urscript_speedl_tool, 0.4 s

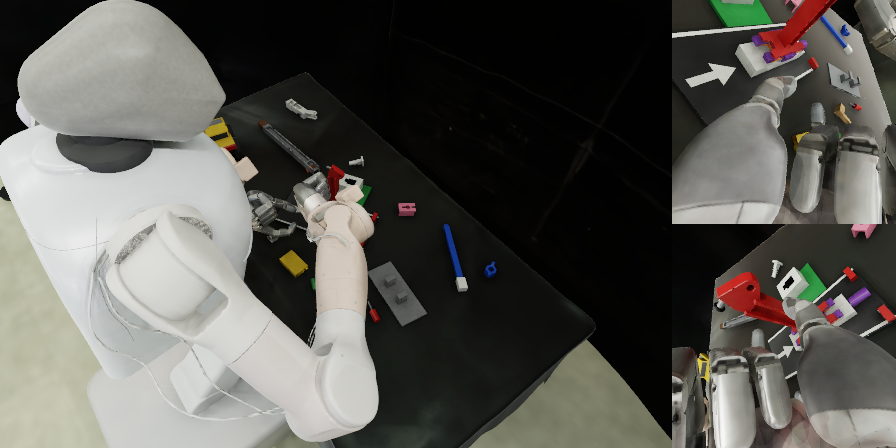R -20 791 717, 36 27 89, 92 2 -38, 40, tips -49 -72 200, -45 -121 199, -22 -78 97, -3 -80 91, 16 -85 80. L -113 868 695, 98 17 11, 9 9 -99, 32, tips -45 76 196, -43 117 196, -25 78 97, -3 80 93, 15 86 83. Camera 950, -1 79 61, 100 1 0

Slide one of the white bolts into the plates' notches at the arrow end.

speedl(in_tool([0.000, 0.000, 0.000, 0.00, 0.00, 0.00]), a=5) # right
rq_move(140) # right
set_thumb([0.000, 0.000, 0.000]) # right
set_index([0.000, 0.000, 0.000]) # right
set_middle([0.000, 0.000, 0.000]) # right
set_ring([0.000, 0.000, 0.000]) # right
set_little([0.000, 0.000, 0.000]) # right
speedl(in_tool([-0.071, 0.011, -0.138, -0.86, -0.48, 0.13]), a=5) # left
rq_move(166) # left
set_thumb([0.000, 0.000, 0.000]) # left
set_index([0.000, 0.000, 0.000]) # left
set_middle([0.000, 0.000, 0.000]) # left
set_ring([0.000, 0.000, 0.000]) # left
set_little([0.000, 0.000, 0.000]) # left
